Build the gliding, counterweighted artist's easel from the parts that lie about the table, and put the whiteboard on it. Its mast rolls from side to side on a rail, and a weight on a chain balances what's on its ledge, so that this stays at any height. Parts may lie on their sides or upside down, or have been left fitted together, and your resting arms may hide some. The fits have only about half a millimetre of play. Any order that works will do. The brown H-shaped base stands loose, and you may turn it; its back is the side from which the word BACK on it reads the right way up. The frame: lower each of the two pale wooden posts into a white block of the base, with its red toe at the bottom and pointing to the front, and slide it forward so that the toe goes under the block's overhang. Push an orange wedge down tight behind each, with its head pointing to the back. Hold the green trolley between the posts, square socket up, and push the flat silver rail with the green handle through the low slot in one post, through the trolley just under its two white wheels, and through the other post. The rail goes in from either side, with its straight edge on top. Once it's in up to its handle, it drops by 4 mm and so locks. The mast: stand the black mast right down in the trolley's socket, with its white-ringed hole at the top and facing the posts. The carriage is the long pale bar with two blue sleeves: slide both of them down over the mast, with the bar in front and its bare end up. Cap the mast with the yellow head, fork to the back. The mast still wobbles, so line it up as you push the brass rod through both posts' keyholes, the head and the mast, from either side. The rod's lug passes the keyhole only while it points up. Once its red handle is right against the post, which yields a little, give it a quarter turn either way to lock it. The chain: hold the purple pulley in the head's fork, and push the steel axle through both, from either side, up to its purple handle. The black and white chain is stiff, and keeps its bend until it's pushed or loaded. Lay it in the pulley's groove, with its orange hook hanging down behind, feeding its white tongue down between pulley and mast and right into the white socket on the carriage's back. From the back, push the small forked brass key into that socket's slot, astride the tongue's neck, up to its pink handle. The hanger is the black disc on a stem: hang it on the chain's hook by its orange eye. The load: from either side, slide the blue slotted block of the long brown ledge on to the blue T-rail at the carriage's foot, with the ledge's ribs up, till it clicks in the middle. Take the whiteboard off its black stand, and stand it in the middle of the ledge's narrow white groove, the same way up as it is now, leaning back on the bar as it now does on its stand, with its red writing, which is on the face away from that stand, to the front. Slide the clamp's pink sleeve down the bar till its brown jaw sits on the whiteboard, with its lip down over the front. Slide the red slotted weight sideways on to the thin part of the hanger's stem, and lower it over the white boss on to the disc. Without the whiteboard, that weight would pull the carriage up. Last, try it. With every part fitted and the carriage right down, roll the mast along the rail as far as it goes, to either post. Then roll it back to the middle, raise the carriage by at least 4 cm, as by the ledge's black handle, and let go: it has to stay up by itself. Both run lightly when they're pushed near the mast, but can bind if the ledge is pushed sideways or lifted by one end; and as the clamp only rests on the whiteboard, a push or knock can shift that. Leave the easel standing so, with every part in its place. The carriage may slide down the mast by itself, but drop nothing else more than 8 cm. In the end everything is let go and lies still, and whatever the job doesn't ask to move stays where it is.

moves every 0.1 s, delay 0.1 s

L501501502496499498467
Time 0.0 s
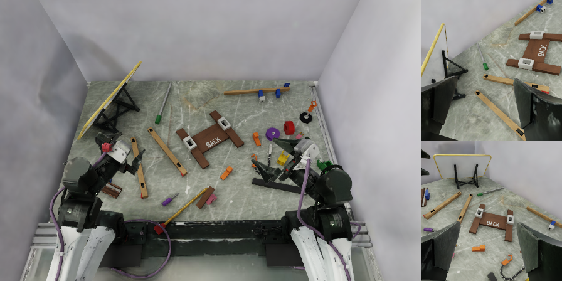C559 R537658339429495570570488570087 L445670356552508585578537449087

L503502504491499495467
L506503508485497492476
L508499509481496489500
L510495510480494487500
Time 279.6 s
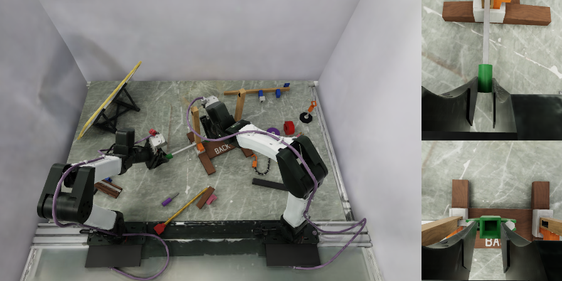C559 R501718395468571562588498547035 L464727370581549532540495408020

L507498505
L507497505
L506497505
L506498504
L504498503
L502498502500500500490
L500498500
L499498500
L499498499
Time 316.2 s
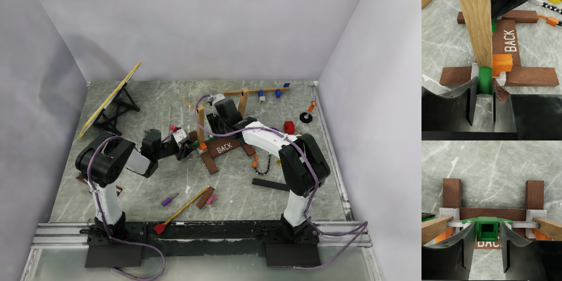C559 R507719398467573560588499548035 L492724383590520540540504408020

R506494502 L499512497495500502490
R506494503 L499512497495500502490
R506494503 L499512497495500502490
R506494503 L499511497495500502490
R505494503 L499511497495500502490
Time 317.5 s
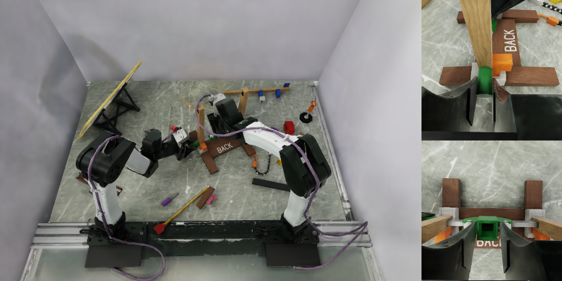C559 R508719398467572561588499548035 L492725383590520539540503408020

R503496502 L498511496495500502490
R503496502 L499510497496500502490
R504496502 L499510498497500502490
R504496502 L499509498
R503497502 L499509498498500501490
R502497501 L499508498
R502498501 L499508498
R502498501 L498508498
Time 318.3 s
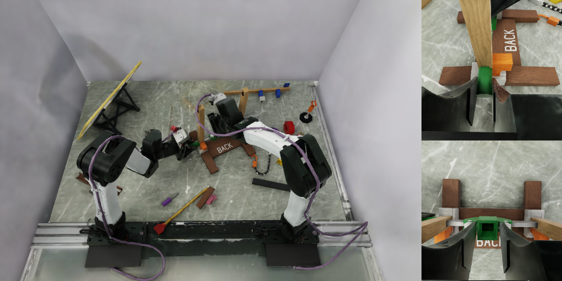C559 R508718398467572561588499548035 L492725383590520539539504408020

R502498501 L498508498
R502498501 L498508498
R502498501 L498508498
R502498501 L498507498
R502498501 L498508498
L498508498
L498507498
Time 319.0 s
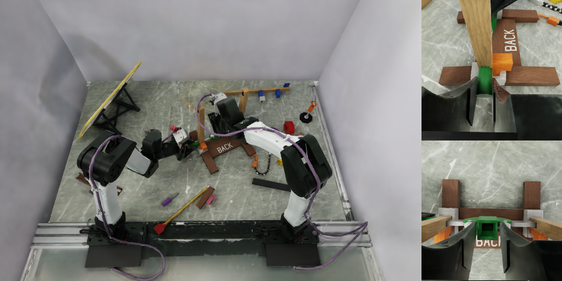C559 R508718398467572562588499548035 L492725383590520539539504408020

L498507498
L498507498
R505491491 L498507498
R509481481 L498507498
R515472473499501501500 L498507498
R518468468497502501500 L498507498
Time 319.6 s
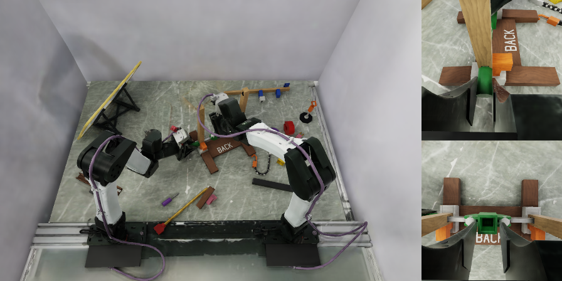C559 R510712395466570563588499548035 L492725383590520539539504408020

R519473466495503500500 L498507498
R516490472493503499500 L498507498
R521497473487508501500 L498507498
R526498474483512504500 L498507498
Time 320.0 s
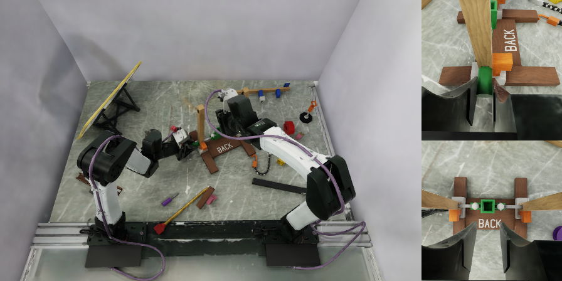C559 R514700389465567566588501547035 L492725383590520539539504408020

R525497477482513504500 L498508498
R526490478483515508500 L496513496495499502490
R524485479483517510500 L494518495493499504490
R527491479481520512505 L488522492491498504490
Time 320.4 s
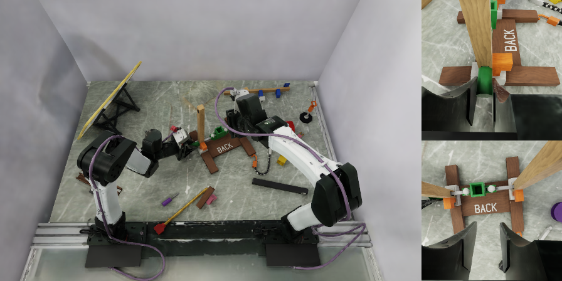C559 R524698385471574561594510533035 L492725383590520539539504408020

R530497478480522512505 L482526488489497505490
R529506477479522512500 L477526485489496505490
R528511476479522512500 L473526482489496505490
R526513476480523512500 L469525478489496505490
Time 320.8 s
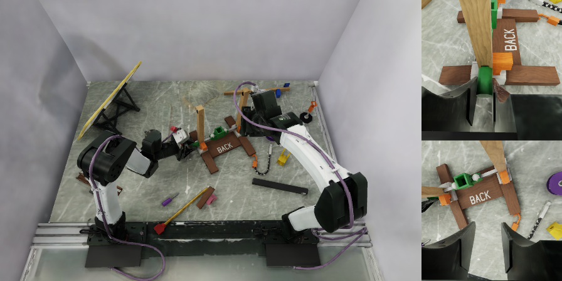C559 R536697382476579556597522509039 L491726383590520540540504408020

R525516475480523511500 L467522476490495505490
R524520473479523511500 L463522474489495505490
R524524471478523511500 L462522475490495505490
R523526470478524511500 L464521476490495505490
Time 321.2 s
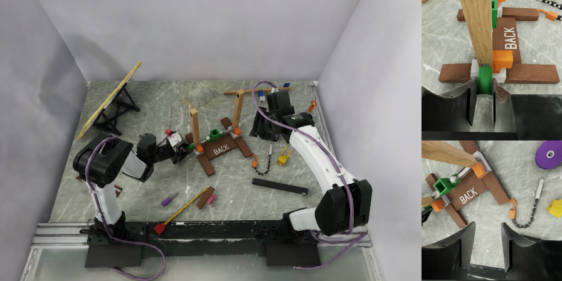C559 R546699378481584551594531483039 L486726379589520541541503409020

R521525470479524511500 L466521477491495505490
R519523470479524512500 L469521479490495505490
R518522470480525512500 L471520480491495505490
R517522470480525512500 L474520482491495505490
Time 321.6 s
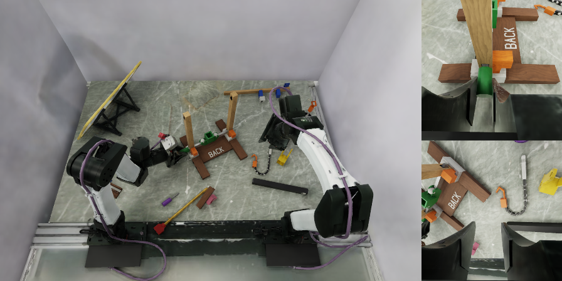C559 R555704373484589543583535457039 L481726376588520542542503410020

R515522468480525512500 L476520483491495505490
R513521468480525512500 L479520485491496504490
R512521468480525512500 L481520487491496504490
R510520468481525513500 L484516489493497503490
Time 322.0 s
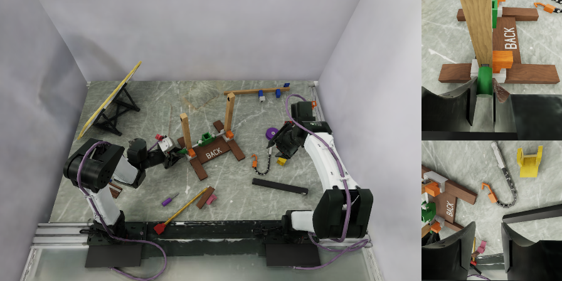C559 R562709368486592536567535434039 L479725375588520543543503410020

R508520468481525513500 L487511491495497503490
R506519467481526513500 L490506493497498502490
R505518467481526513500 L492501494500499501490
R503517467481526513500 L492501494
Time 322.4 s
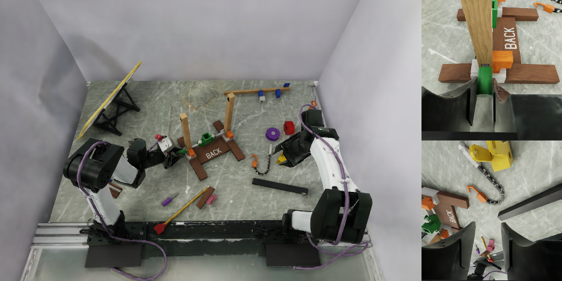C559 R568714361485595529545532417039 L479725375588520542543503410020

R502517467481526514500 L492501494
R500516468481526514500 L492501494
R499517468481526514500 L492502494
R497517468481526514500 L492502494
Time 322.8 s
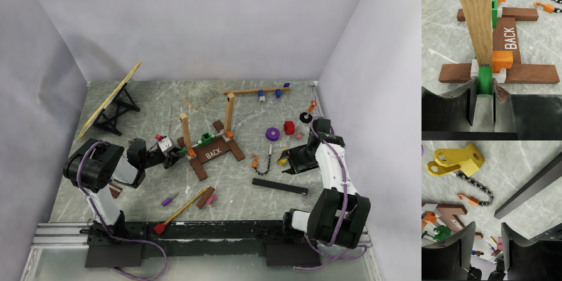C559 R573719355483596523520526405039 L479725375588520543543503410020

R495517468481527515500 L493502495
R493516470482526515500 L493502495
R492515473483523514500 L493502495
R490512477485518512500 L493502495
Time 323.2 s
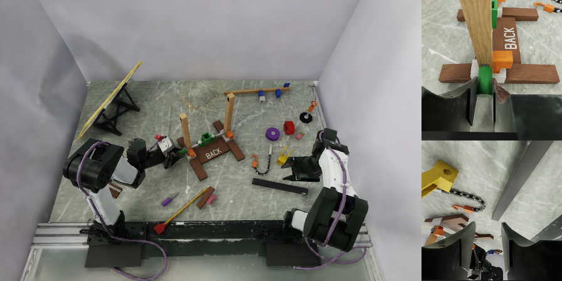C559 R575724349479596518494517402039 L479725375588520543543503410020

R489511481487513510500 L493502495
R488510484489509509500 L493502495
R488511486490508508500 L493502495
R489511488491507508500 L494502496
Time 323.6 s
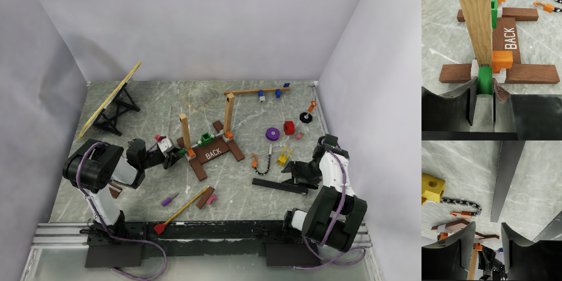C559 R574727346477596515485511402039 L479725375588520543543504410020

R490511490491506507500 L494502496
R491510491492506507500 L494502496
R491508491492505506500 L494502496
R491507490492504506500 L494502496
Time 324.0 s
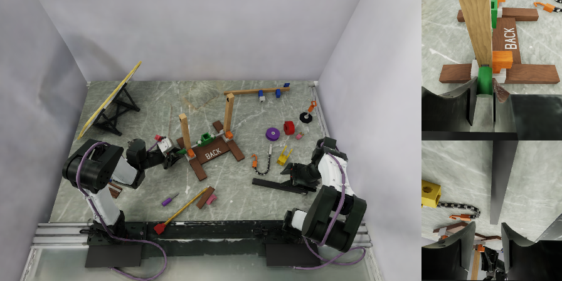C559 R574729346476596515481511402039 L479725375588520543543504410020

R491505490492503506500 L494503496
R491504490492502506500 L494503496
R491504490492502506500 L494503496
R491504489492502506500 L494502496
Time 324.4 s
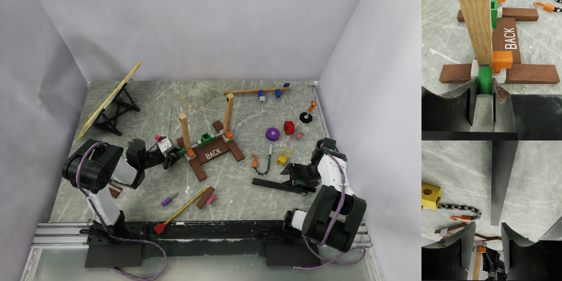C559 R574730346476596515480511403039 L478725375588520543543504410020

R491504489491502506500 L494503496
R491504489491502506500 L494503496
R491504489491502506500 L494503496
R491504489491502506500 L495503496
R491503489491502506500 L495503496
R492502490492502506500 L494503496
R493500492495501504500 L494503496
R494499493496501503500 L494503496
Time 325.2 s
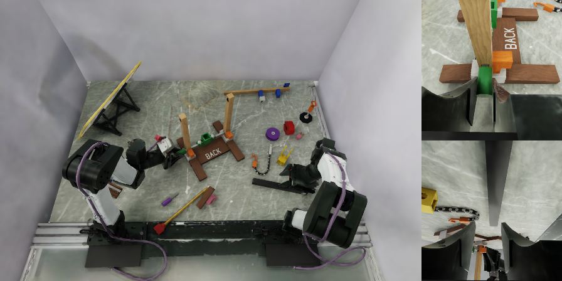C559 R573731346474596512479507403039 L478725375588520543543504410020

R495499494496501503500 L495503496
R495499493496500503500 L494503496
R495499493496500503500 L494503496
R495499493496500503500 L494503496
R495499493496500502500 L494503496
R495499494496500502500 L494503496
R495500494497500502500 L494503496
R496499494497500502500 L494503496
R496499494497500502500 L494503496
R496500494497500502500 L494503496
R496500494497500502500 L494503496
R493507494497500503500 L498502498
R490513495497500503500 L501501500499501500490
R489518495497501503500 L501501500499500500523
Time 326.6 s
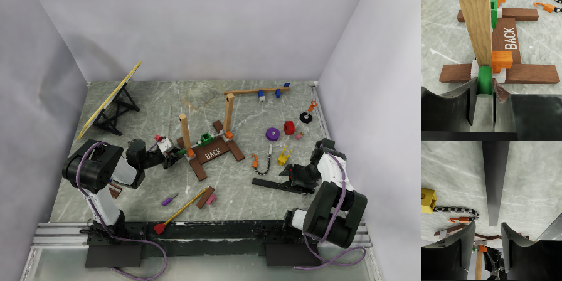C559 R572732344473596511478505403039 L478725375588520543543504410020

R491518498498501502500 L501501500499500500523
R493515501 L500501500499500500521
R494514503 L498503501
R494513503 L491502499
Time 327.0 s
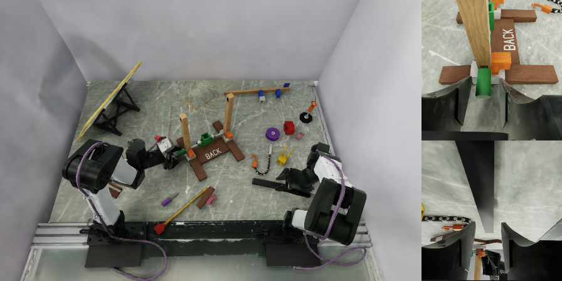C559 R571737344472596510477504403039 L479725374589519542542504409042

R493514502 L484501496499498501500
R494510500 L477500491
R495506500 L471501486498498501500
R497502500 L473501491497499502500
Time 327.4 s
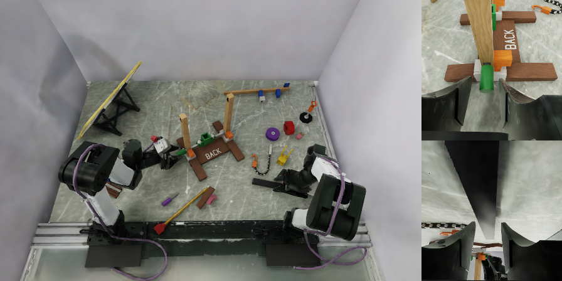C559 R570741344473596511477504403039 L474721373589516543543507410042

R497501499 L475502497495500502500
R496501497 L480502506493500502500
R496501497497499502500 L484503511492500502500
R496501497497499502500 L490504511492500502500
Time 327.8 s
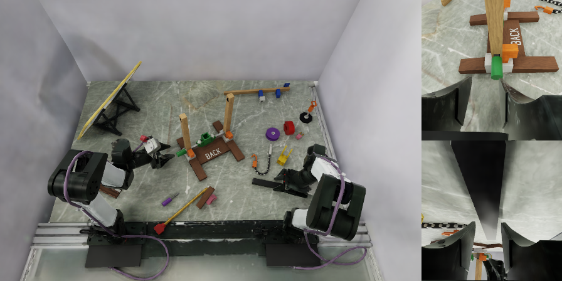C559 R570741345473596511477505403039 L467718375588516544543509410042

R496501497497499502500 L491504509493500502500
R496500498 L492506507492500502500
R496499498 L491504508493500502500
R497499498 L492503509493499501500
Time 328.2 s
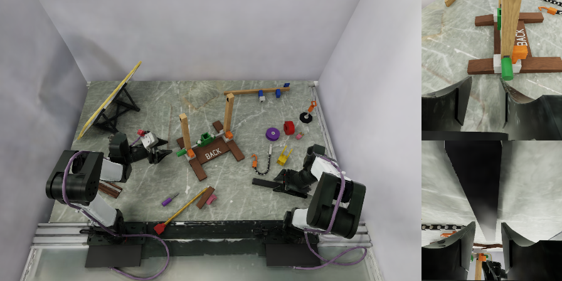C559 R570741344472596510477503403039 L465717378589517543542509410042

R497499499 L494505505493499501500
R497499499 L494506504493499501500
R497499499 L494505505494499501500
R498499499 L493503507494498501500
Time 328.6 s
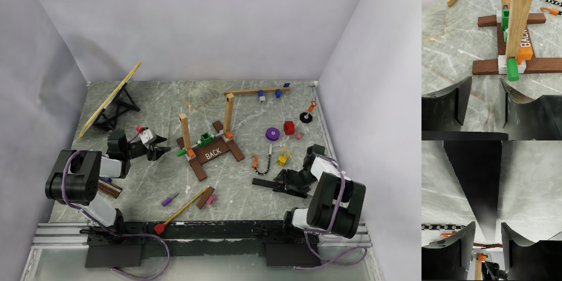C559 R570741344472596510477503403039 L464716380589517542541508409042

R498499499 L493503508494498501500
R498499499 L494505505494498501500
R498499499 L495506502494499501500
R498499499 L496508500494499501500
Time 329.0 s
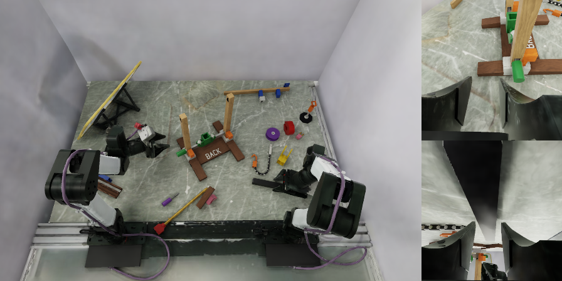C559 R570741344472596510477503403039 L463715382589517542542509409042

R498499499 L497508500494499501500
R499498500 L497507501494498501500
R499498500 L497507501494498501500
L497507501494498501500
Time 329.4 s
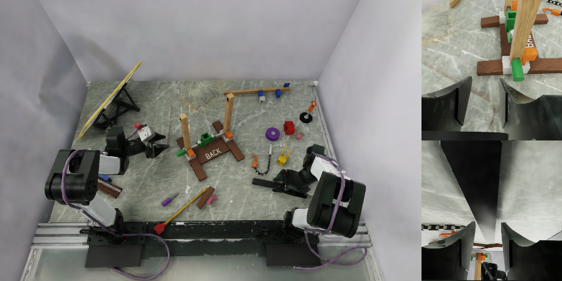C559 R569741344472595510477503403039 L463715382589517542541508409042

L497507501494498501500
L497506501495498501500
L497506501495498501500
L497506501495498501500
L497506501495498501500
L497506501495498501500
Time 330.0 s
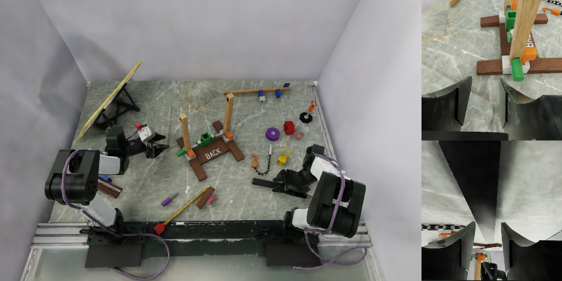C559 R569741344471595509478502403039 L463715382589518542541508409042

R500499502 L497506501495498501500
R501499502 L497505501495498501500
L497505501496498500500
L497503501497498500500
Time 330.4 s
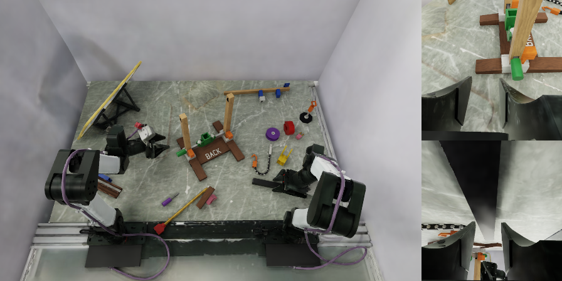C559 R569741344471595509478502403039 L463716382589519541541505409042

L498502502
L498502501
L498502501
L498502501
L499502501
L499502501
L499502501
L499502501
L499502501
R500500500500500500460 L499502501
R500500500501500500460 L499502501
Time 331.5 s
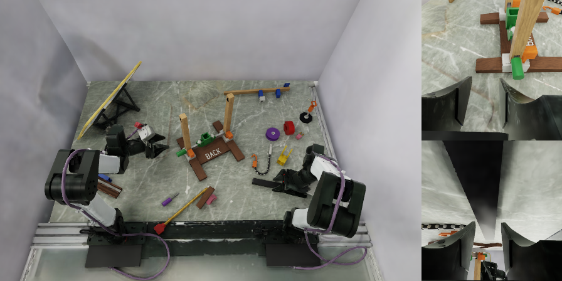C559 R569741344471595509478503403026 L463716382589519542542505409042

R500500500500500500474 L499502501
R500500500500500500481
R499500500500500500481
R500500500500500500481
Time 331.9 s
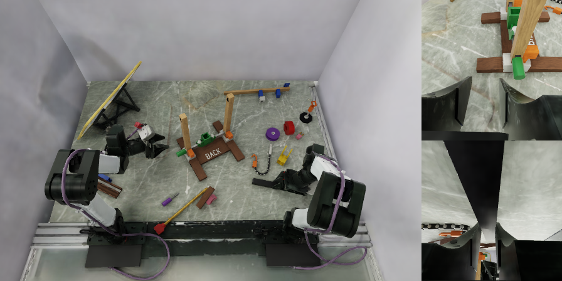C559 R569741344471595509478503403020 L462716382588520542542504410042

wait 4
R500486500
R500472500
R499461503504495497490
R498457505508491495490
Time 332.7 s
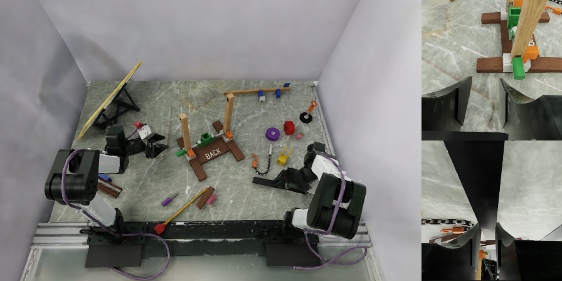C559 R570735346472595511478505403020 L462716382588520543543504410042

R496466504510485492490
R495476503510481491490
R496484506511479489490
R498486510513478487490
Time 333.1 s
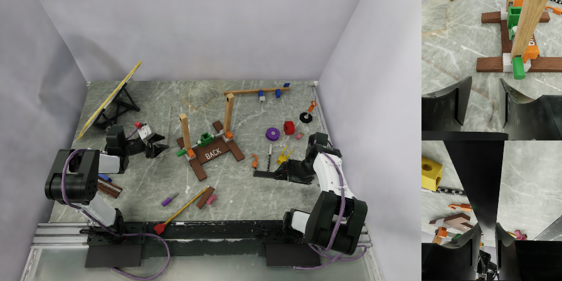C559 R567725349475595518492516402020 L462716382588520542543504410042

R499485514516478486490
R501483518518478485490
R501481522520478485490
R501480526521478485490
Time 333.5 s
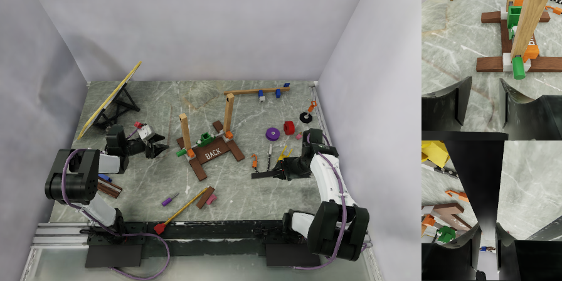C559 R565721351480595524514527405020 L462716382588520542543504410042

R500479528522478485490
R499478529523478485490
R498476530524479484490
R497474531525479484490
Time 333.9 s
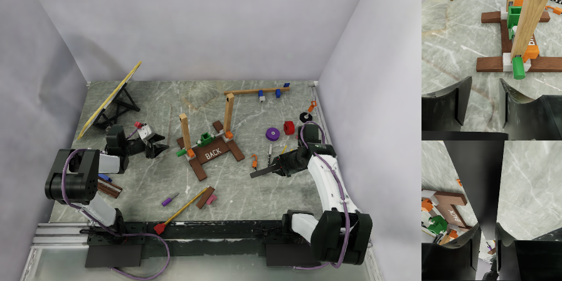C559 R562716356482592534537538415020 L462716382588520542543504410042

R496471532526479484490
R495470534526480484490
R493468535527480484490
R491466537527480484490
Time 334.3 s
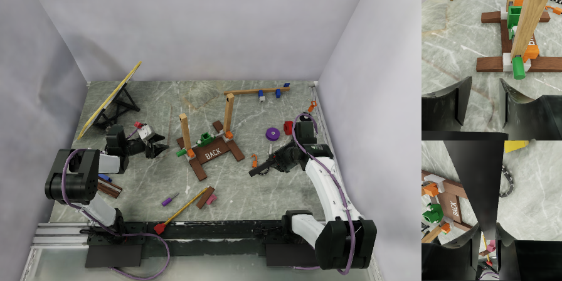C559 R558711360484587546557546432020 L462716382588520542543504410042

R490464538528480484490
R489462539528481484490
R486461540529481484490
R484460540529482485490
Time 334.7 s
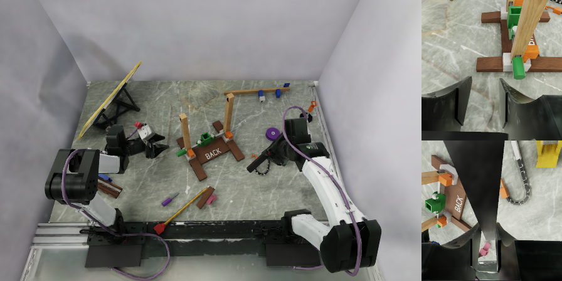C559 R552705366482581556574548454020 L462716382588520542543504410042

R480459542530482485490
R478458542530482485490
R474458543530483485490
R472457544530483486490
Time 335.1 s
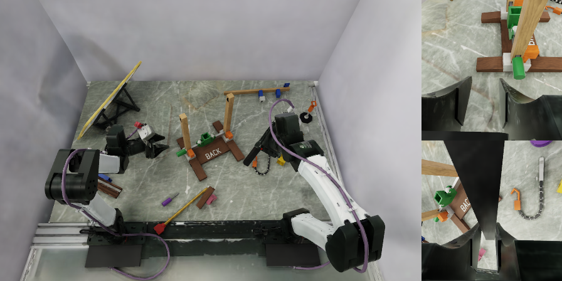C559 R542698372478571567588544483020 L462716382588520542543504410042

R468456544531484487490
R465456544531485487490
R474460537527489491490
R472460535527490492490
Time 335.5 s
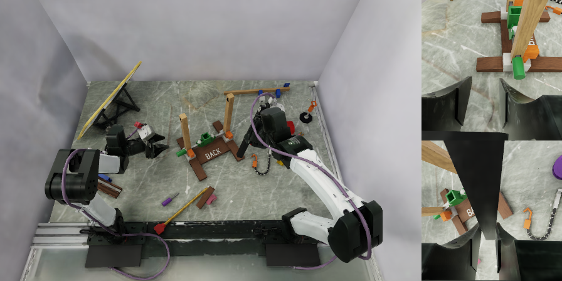C559 R532694378472564572593536504020 L462716382588520542543504410042

R470460535527491493490
R471461533525492494490
R463461531526491494490
R462459530527491494490
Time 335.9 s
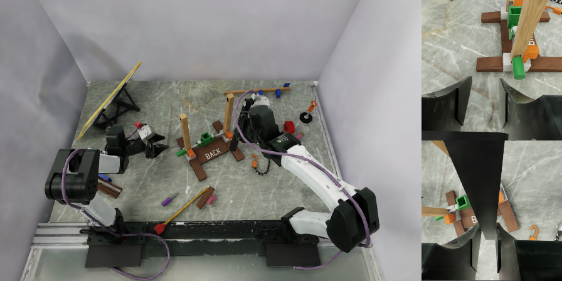C559 R524692382468558575594527519020 L462716382588520542543504410042

R464459528526492495490
R459460526527492496490
R459460524528492497490
R458461522527493497490
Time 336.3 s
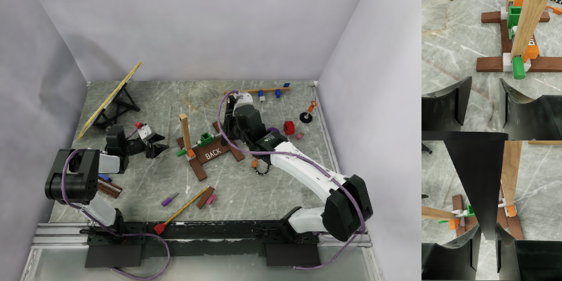C559 R512691384463551578593516534020 L462716382588520542543504410042

R460466520526494499490
R466469519524496501490
R472472518523497502490
R477474515520498503490
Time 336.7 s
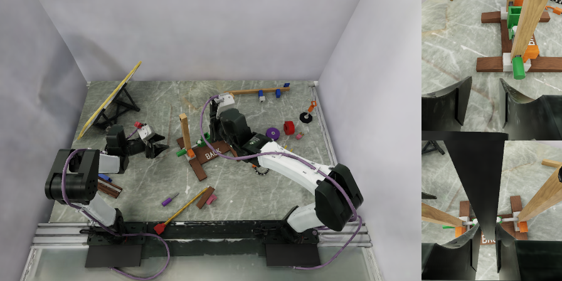C559 R500691385458543580589506544020 L462716382588520542543504410042

R484476513518500503490
R491481511515501504490
R495485510512502505490
R498490508510503505490
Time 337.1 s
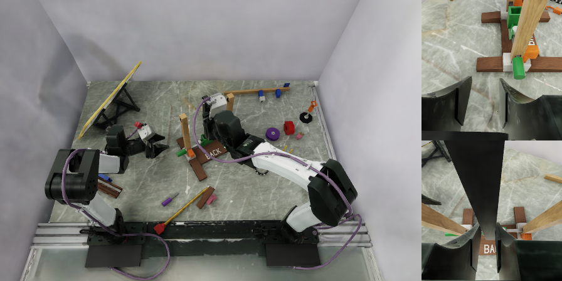C559 R496689387455537581588502547020 L462716382588520542543504410042

R499494507509503504490
R499495507509503504490
R499494506509502504490
R498492506509502504490
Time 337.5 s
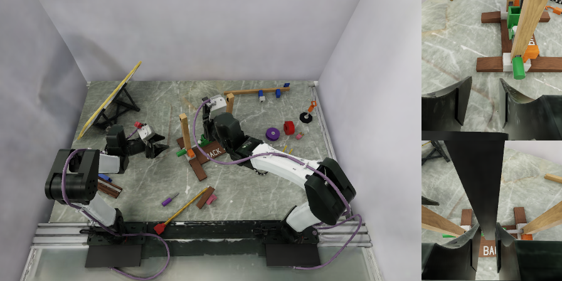C559 R496693387456537582588502547020 L462716382588520542543504410042

R499488506509502504490
R498485506509502505490
R499485506509502505490
R499485505508502504490
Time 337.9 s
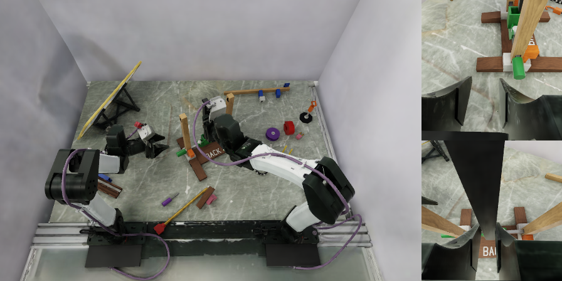C559 R496693387456537582588502547020 L462716382588520542543504410042

R499486505508502504490
R499486505508502504490
R499486505508502504490
R499486505508502504490
R499486505508502504490
R499486505508502504490
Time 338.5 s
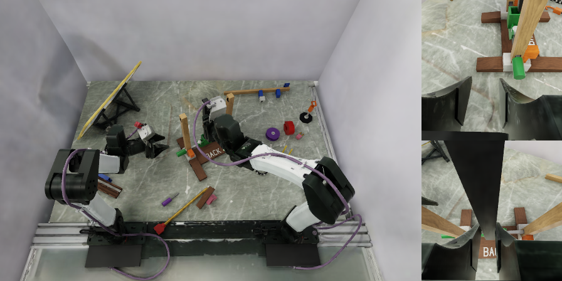C559 R496693388456536582589502546020 L462716382588520542543504410042

R499486505508502504490
R498486505507501504490
R498486504506501504490
R498487503504500504490
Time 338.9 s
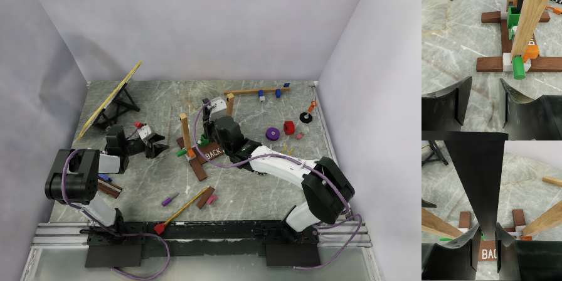C559 R496692388457533584589501546020 L462716382588520542543504410042

R498489503504500503490
R498490502503500503490
R498490502503500503490
R498490502503500503490
R498490502503500503490
R498490502503500503490
R498490502503500503490
